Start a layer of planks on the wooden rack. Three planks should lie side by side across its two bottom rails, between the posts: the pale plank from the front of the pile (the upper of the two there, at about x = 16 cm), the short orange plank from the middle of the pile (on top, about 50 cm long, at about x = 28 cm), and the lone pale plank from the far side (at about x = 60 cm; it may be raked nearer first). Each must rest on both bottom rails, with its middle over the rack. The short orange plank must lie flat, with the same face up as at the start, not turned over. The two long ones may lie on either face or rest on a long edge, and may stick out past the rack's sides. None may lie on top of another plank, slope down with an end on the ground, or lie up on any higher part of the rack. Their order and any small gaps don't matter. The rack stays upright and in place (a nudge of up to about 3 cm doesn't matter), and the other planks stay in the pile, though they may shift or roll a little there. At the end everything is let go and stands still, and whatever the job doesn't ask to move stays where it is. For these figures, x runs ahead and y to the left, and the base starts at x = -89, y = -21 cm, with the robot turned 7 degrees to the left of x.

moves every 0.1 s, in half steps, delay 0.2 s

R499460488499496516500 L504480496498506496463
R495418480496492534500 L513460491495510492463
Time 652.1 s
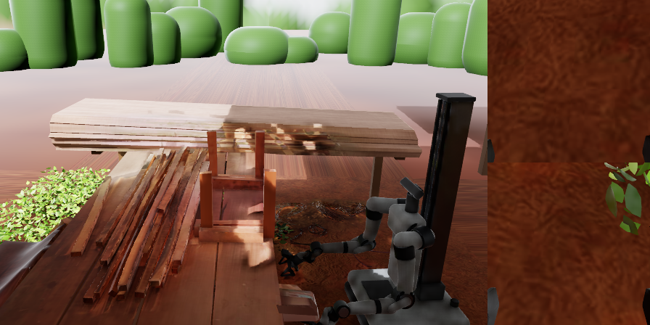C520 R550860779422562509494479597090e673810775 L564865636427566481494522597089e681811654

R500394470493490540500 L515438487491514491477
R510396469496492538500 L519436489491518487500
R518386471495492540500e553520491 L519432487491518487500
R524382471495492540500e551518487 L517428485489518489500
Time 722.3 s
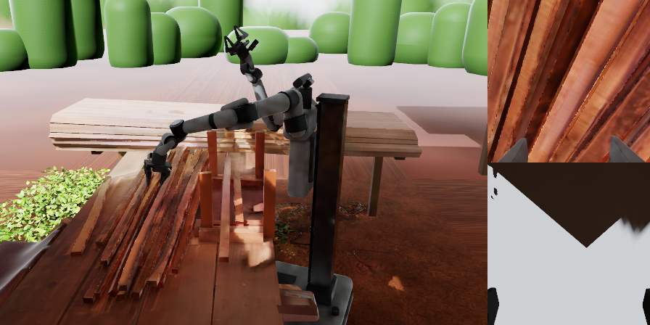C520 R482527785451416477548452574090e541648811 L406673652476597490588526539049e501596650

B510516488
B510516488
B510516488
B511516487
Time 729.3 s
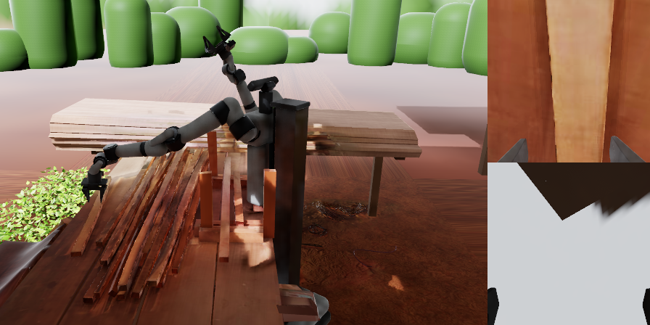C520 R459527785446416492566452557090e523648793 L335706678490599500598510514049e428630671

L509528505
L506516508500502497460
L503506503499502498460
L503506503500502500466
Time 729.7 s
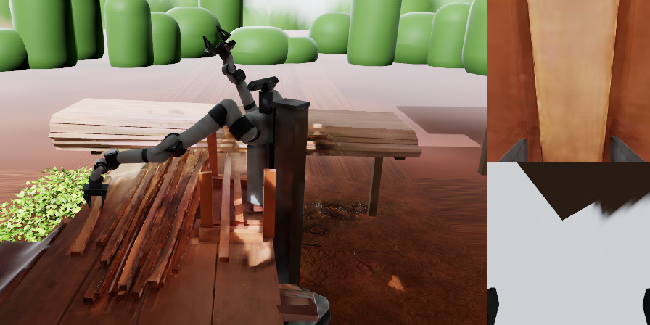C520 R459527785446416492566452557090e523648793 L336711677491600499598509516035e429635671

L504504505500502500467
L504504505500502500467
L504504505502502499467
L504504505
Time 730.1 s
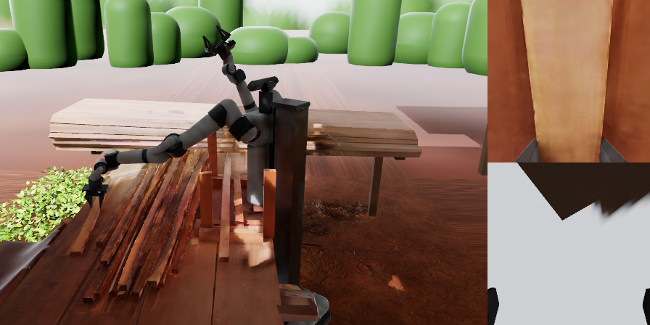C520 R459527785446416492566452557090e522648793 L336711676490600499598510515034e429636671

L503504503
L503504503
L503502503
L503502503
L501502504
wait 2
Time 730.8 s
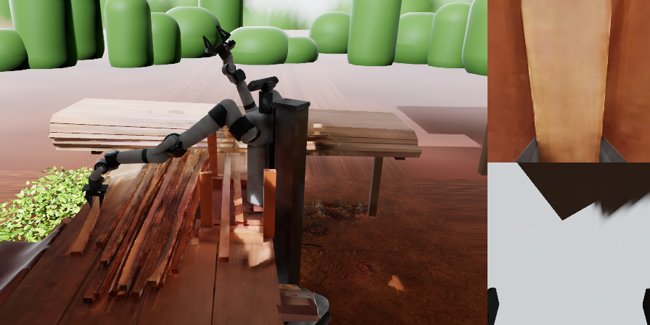C520 R459527785446416492566452557090e522648793 L336711677490600500598509515034e429636671

hold
L503504500
hold
L503504500
L503502500
L505478503
L508474501
L507448492
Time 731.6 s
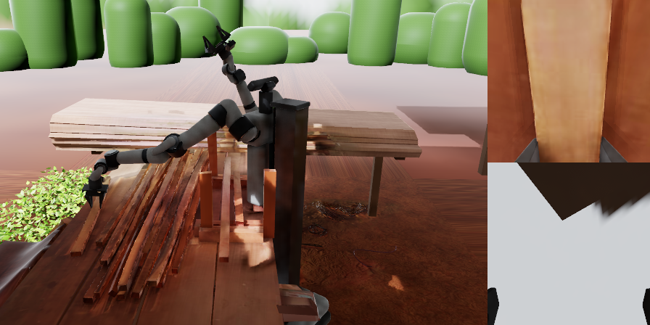C520 R459527785446416492566452557090e522648793 L337711678491600500599509514034e429633670

L507412484497496505490
L509380482496498508490
L512346490498500517490
L522336490498502520490
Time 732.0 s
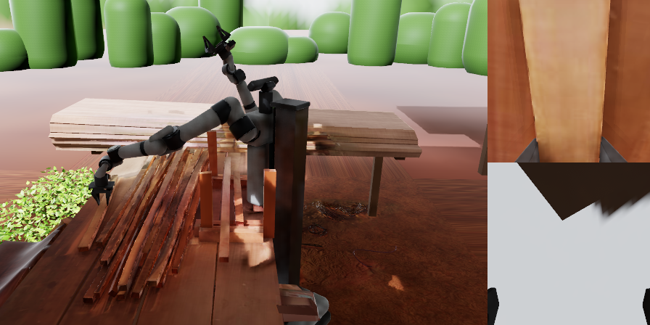C520 R459527785446416492566452557090e522648793 L344706680496600500599504512034e430624664

L537344488497502515490
L537348488498502517490
L539348494500502516490
L540348499500504516490
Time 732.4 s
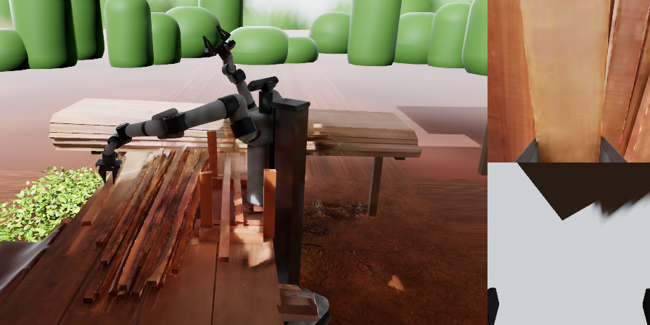C520 R459527785446416492566452557090e522648793 L354681682490599500599510508034e436604649

L548354502500504516490
L556358509500504516490
L567368516500510513490e558454453
L573376521500518510490e556462455
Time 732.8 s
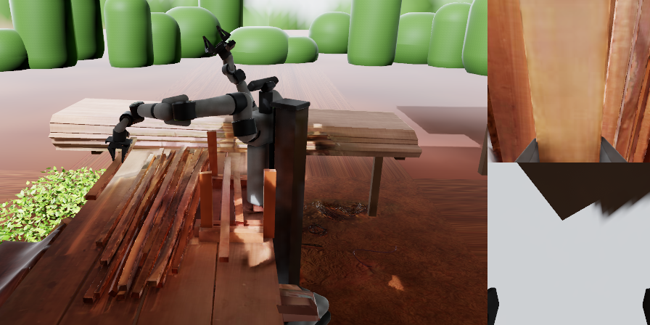C520 R459527785446416492566452557090e522648793 L365657685483599500599517503034e446591640

L582396529499526508490
L590412535501530507490
L605434534501530507490
L612448530501528504490
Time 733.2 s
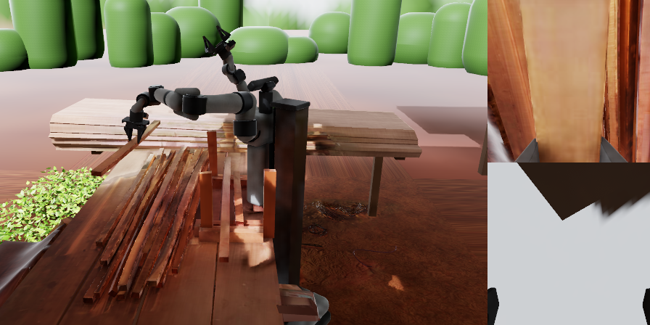C520 R459527785446416492566452557090e522648793 L386636694482598504597518484034e458583631

L618462512501514504490
L619468501501502507490
L616474494501496507490
L606478491502496506490
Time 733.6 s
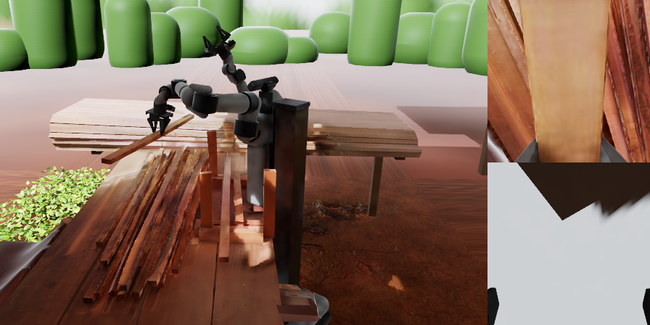C520 R459527785446416492566452557090e522648793 L409632699484598506594517470034e466581626

L579480490502496506490
L556482490502496506490
L522484492502496506490
L499486493502496506490
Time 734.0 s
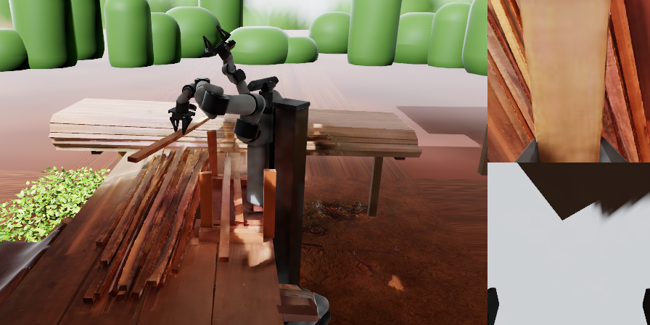C520 R459527785446416492566452557090e522648793 L432631699483598506593518469034e475580621

L491488495502496506490
L491488495502496506490
L491486495502496506490
L491486495502496506490
L493490498
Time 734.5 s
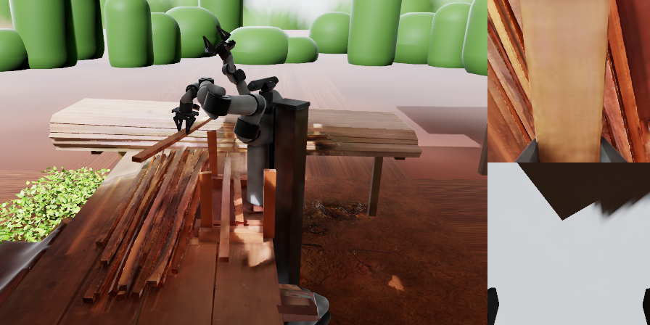C520 R459527785446416492566452557090e522648793 L433631699483598506594518470034e476581620

L494492499
L496494498
L497494500
L498496501
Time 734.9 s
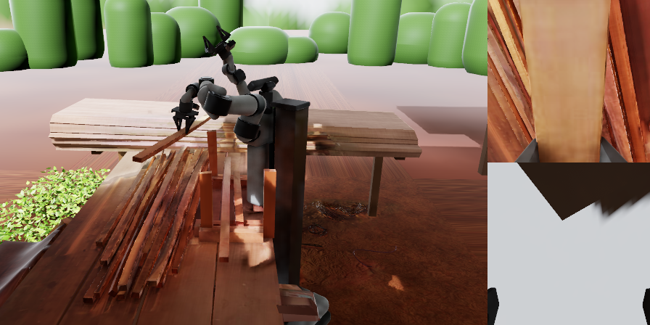C520 R459527785446416492566452557090e523648793 L432630698482598507594519471034e477581620

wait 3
B497497505
B494493510
B491489513
B488487515
B488485515
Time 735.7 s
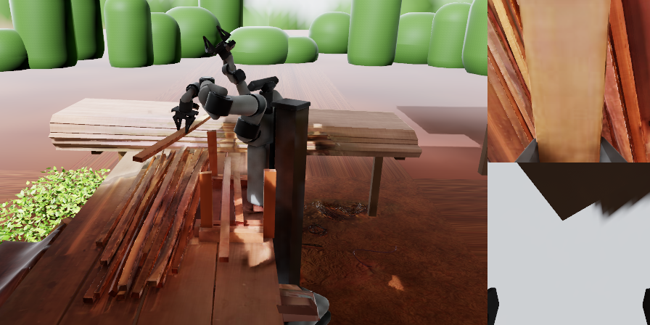C520 R459527785446416491566452558090e523648793 L433630697481598507594520473034e480581619

B487485515
B488485515
B488485515
B488485516
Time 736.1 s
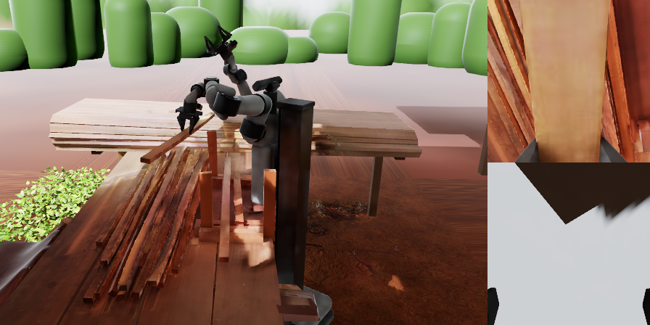C520 R461527783446416490564452560090e524648794 L438630695481598506595520476034e487581618

B488485515
B487485515
B487485515
B487485515
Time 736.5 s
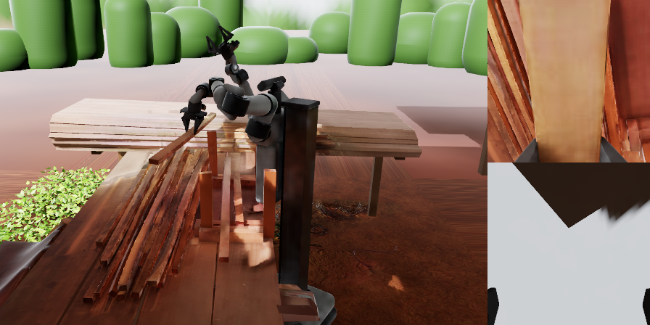C520 R463527782447416488562452562090e526648795 L443630693481598505596520479034e494581618

B487485515
B488485515
B488485515
B488485515
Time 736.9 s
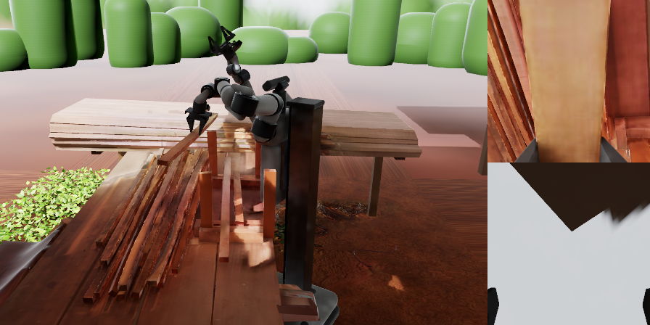C520 R465527781447416486560452564090e528648795 L448630691480598505596520482034e501581618

B488486516
B487485516
B487485516
B487485515
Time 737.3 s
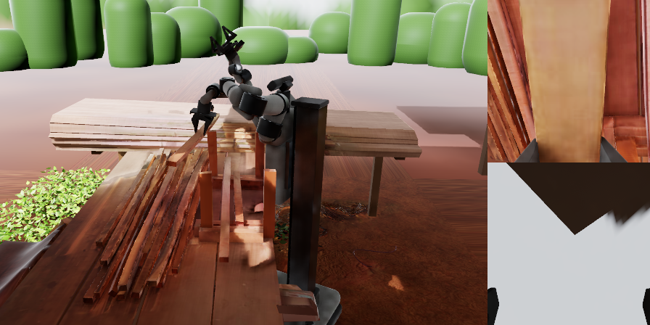C520 R467527779448416484558452566090e529648796 L453630689480598504597520485034e509581618

B487485515
B488485515
B488485515
B488485515
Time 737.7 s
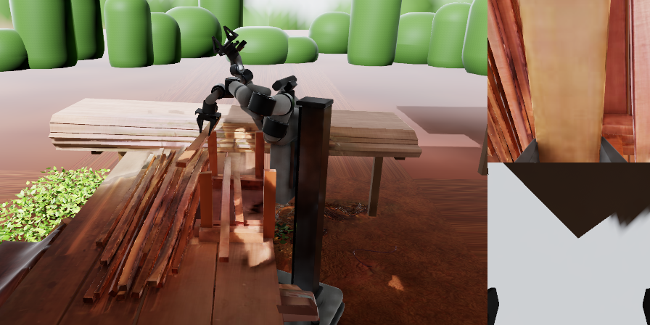C520 R469527778448416483555452568090e531648797 L458630688480598503597520488034e517581618

B488485515
B487485515
B487485515
B487486515
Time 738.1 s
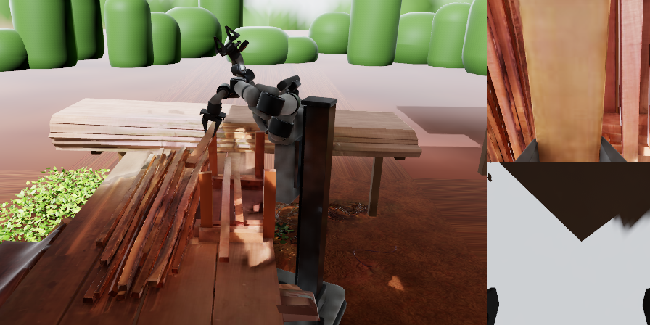C520 R471527777449416481553452570090e532648798 L463630687480598503598520492034e524581619

B487486515
B488486515
B488485515
B488485516
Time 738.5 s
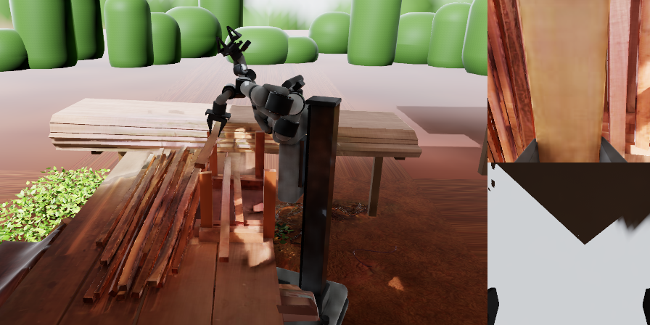C520 R474527776450416479551452572090e534648799 L469630685480598502598520495034e532581620

B487485516
B487485515
B487485515
B487485515
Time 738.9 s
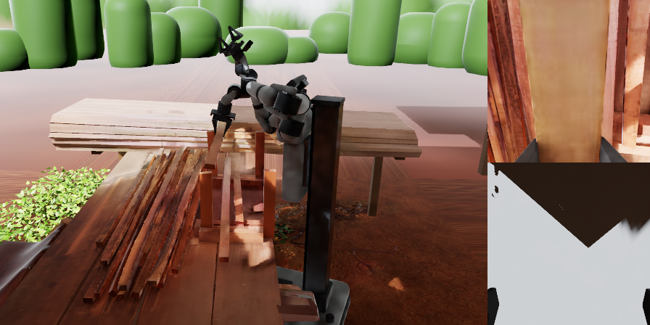C520 R476527775450416477548452573090e535648800 L474630684480598501598520498034e539581621

B488485515
B488485515
B488485515
B487485515
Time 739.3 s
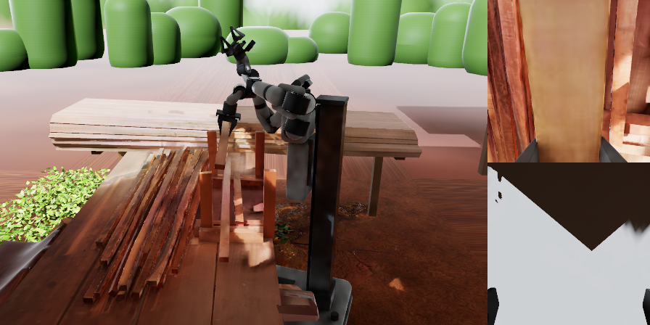C520 R479527774451416476545452575090e537648802 L480630683480598501598520502034e547581622

B490489511
B493493506
B497496503
hold
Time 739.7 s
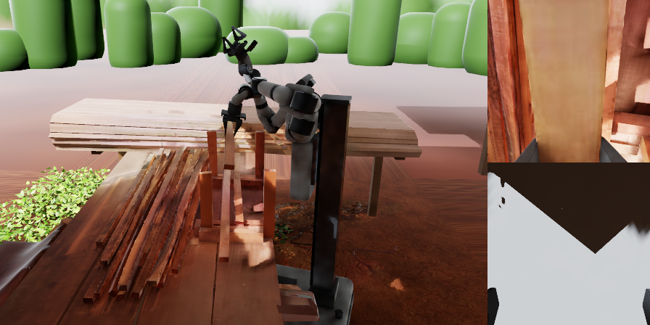C520 R481527774452416474543452576090e538648803 L485630683480598500598520505034e553581624

hold
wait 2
L515538501499500496490
L530580500500500494490
L549612502502500487490
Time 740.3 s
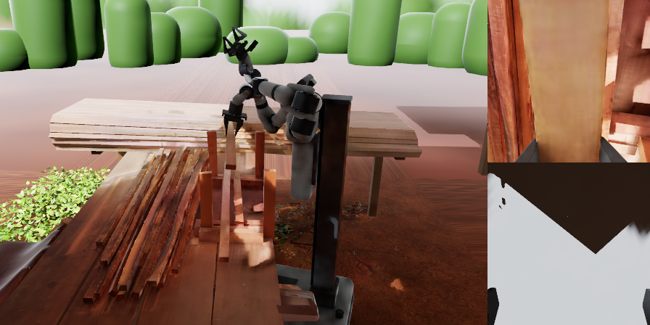C520 R481527774452416474543452576090e538648803 L484630683477597500597523505034e554581624

L546606505500500489490
L536596506501502496490
L545606508501502491490
L545606508501502491490
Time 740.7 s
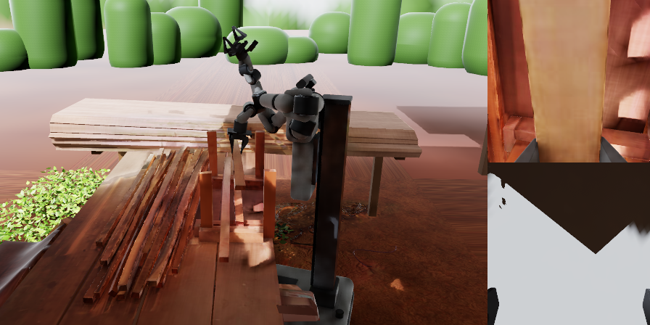C520 R481527774452416474543452576090e538648803 L493655682486599499599514507034e553583624

L545608508501502491490
L551614506502502489490
L553618505502502487490
L537596504500500489490e425508522
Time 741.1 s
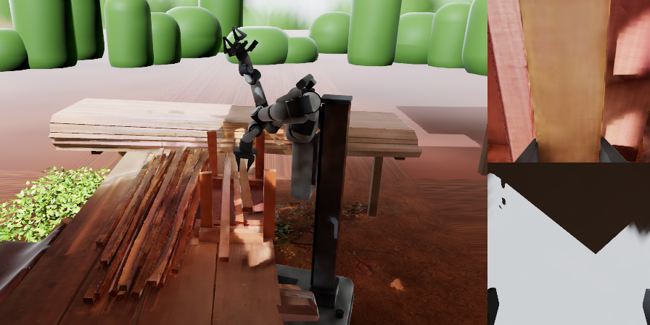C520 R481527774452416474543452576090e538648803 L500676683488599500599512506034e546585626

L523578500499498492490e432508524
L507550502
L505538507
L513532500
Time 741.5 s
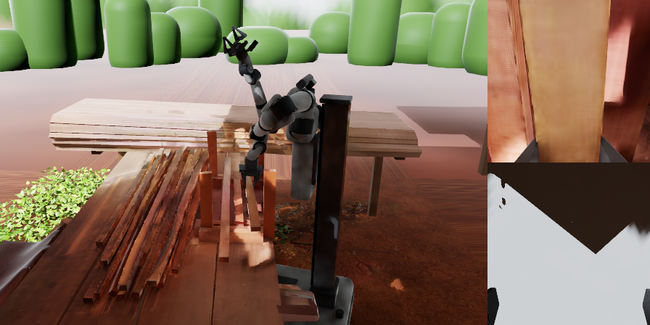C520 R481527774452416474543452576090e538648803 L504692684491600500599509505034e534588628

L511524500
L511512500
L511506500
L510504499
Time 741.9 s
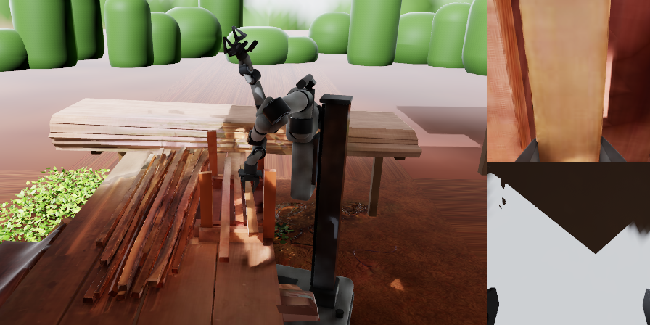C520 R481527774452416474543452576090e538648803 L504696684492600500600508505034e529589630

L508502499
L508502499
L510504499
L508502499
L504500499
hold
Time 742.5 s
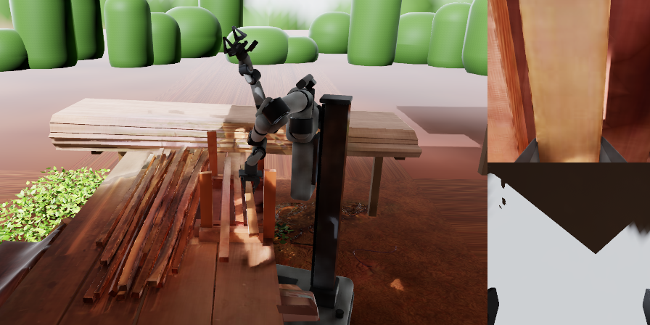C520 R481527774452416474543452576090e538648803 L505696684493600500600507506034e529589630

hold
L502500499500500500514
L502500499500500500511
L500498500500500500510
hold
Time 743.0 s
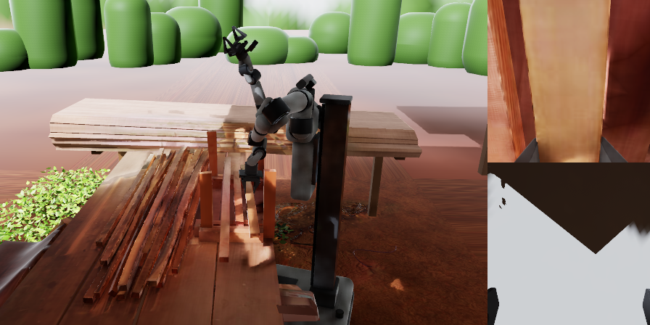C520 R481527774452416474543452576090e538648803 L505696684493600500600507506042e529589630

hold
hold
hold
L496458501
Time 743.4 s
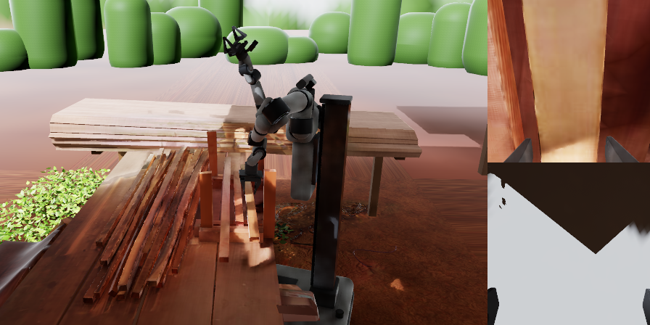C520 R481527774452416474543452576090e538648803 L505696684493600500600507506043e532588629

L494416500
L480382498
L471372497500500506500
L474376498501500508500
L480386498500500506500
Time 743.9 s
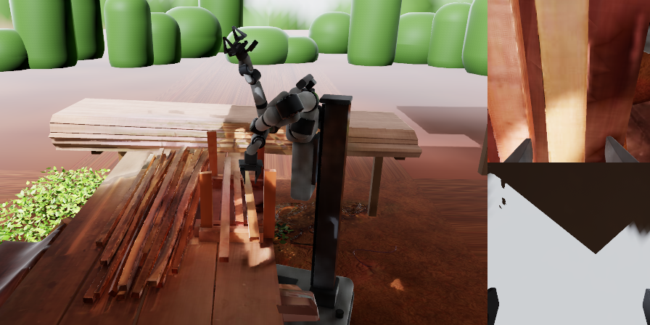C520 R481527774452416474543452576090e538648803 L505681684497600500600503505043e542585627

L484412497
L484434497
L493466498e522490507
L493482498e513490508
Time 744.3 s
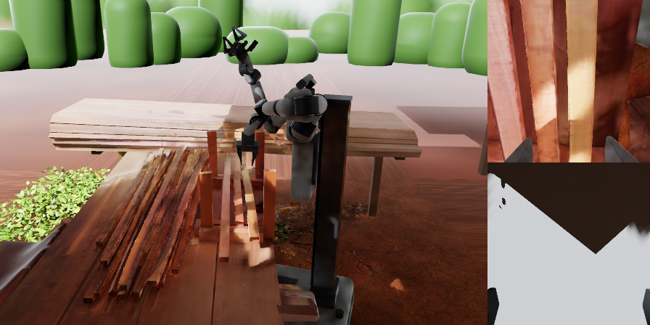C520 R481527774452416474543452576090e538648803 L503661684495600501600505504043e556583625

L493490498
L494492502
L496496501
L496496501
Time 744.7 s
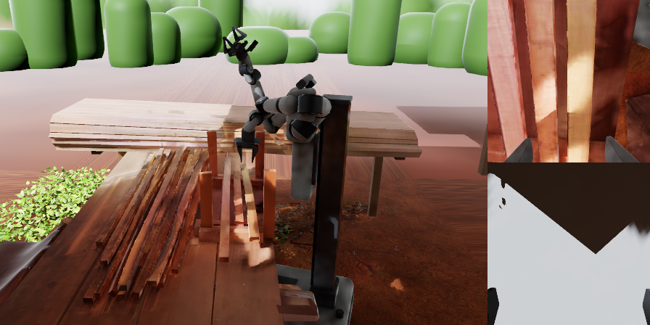C520 R481527774452416474543452576090e538648803 L502659683494600501600505506043e559583625

L496496501
L496496501
L498496501
hold
